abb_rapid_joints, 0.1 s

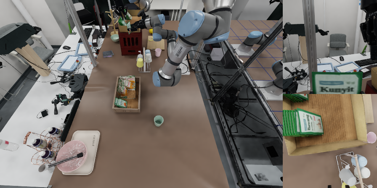R joints 64 -15 83 -151 135 121, 589 -146 480, -23 -2 -97, -96 15 22, 24. L joints -23 -139 -114 -104 -46 -46, 528 -17 455, 90 -26 -34, -27 -96 0, 75. Camera 382 1113 1013, 2 -57 -82, -100 -3 -1
T_ROB_R: MoveAbsJ [64.3,-15.2,82.8,-151.1,134.5,121.2], vmax, fine, tool0;
T_ROB_R: g_MoveTo 24.4;
T_ROB_L: MoveAbsJ [-22.7,-138.7,-113.7,-103.6,-46.4,-46.0], vmax, fine, tool0;
T_ROB_L: g_MoveTo 74.8;

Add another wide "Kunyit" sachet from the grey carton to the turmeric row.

T_ROB_R: MoveAbsJ [59.3,-9.3,83.6,-146.6,133.0,137.1], vmax, fine, tool0;
T_ROB_L: g_MoveTo 48.9;
